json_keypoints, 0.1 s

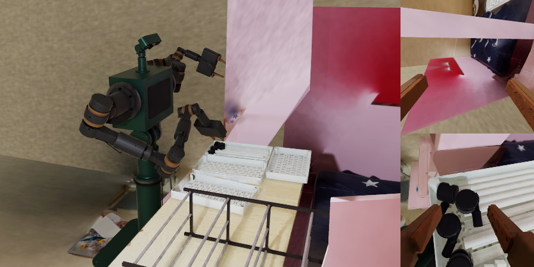R 327 168 82, 18 65 -74, 98 -21 6, 44. L 254 497 372, 94 1 -35, -35 2 -94, 72. Camera 897 -1678 814, -32 88 -34, 94 34 0
{"right": {"points": [304.7, 90.7, 170.4, 295.3, 175.1, 79.7, 357.9, 161.9, 83.7]}, "left": {"points": [141.8, 495.8, 414.2, 238.3, 498.3, 329.4, 270.3, 496.1, 415.6]}}

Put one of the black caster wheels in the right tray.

{"right": {"points": [306.8, 96.2, 158.3, 298.2, 180.8, 68.1, 359.5, 168.3, 72.3]}, "left": {"points": [141.8, 495.6, 414.0, 238.4, 498.1, 329.5, 270.1, 495.8, 414.9]}}
